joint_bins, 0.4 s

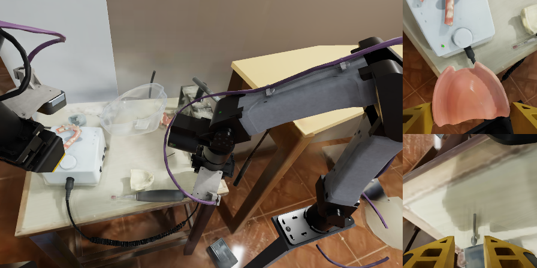R joints 59 100 58 -48 16 -93, 191 -85 20, 23 -14 -96, 47 88 -1, 20. L joints -9 64 67 -80 6 25, 191 262 189, 20 -14 -97, -57 -82 0, 60. Camera -105 123 549, 59 -32 -74, -31 -94 16

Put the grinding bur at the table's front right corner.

128 128 128 128 128 128 54 128 128 128 128 128 128 154
